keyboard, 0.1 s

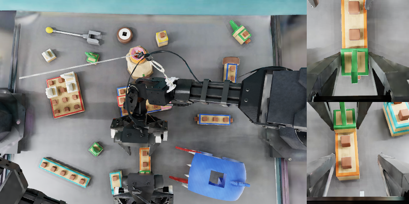R -38 662 -61, -2 61 -79, -100 2 5, 50. L -23 676 -138, 1 87 49, 100 -2 2, 30. Camera 721, 0 99 12, 100 0 0

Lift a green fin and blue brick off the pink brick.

R> s3 k1 q1 x1 L> a2 r1 w1 x30
